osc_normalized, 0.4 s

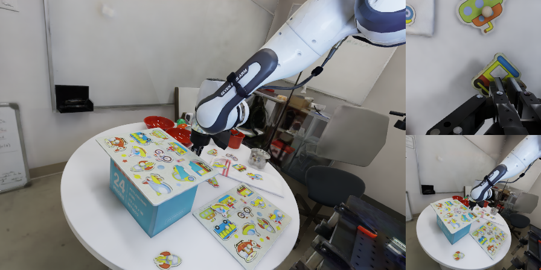R 652 3 50, 0 0 -100, -52 85 0, 11. Camera 254 499 485, 56 -72 -42, -69 -68 24

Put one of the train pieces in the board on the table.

[-0.278, -0.210, 0.121, 0.000, 0.006, 0.055, 0.99]
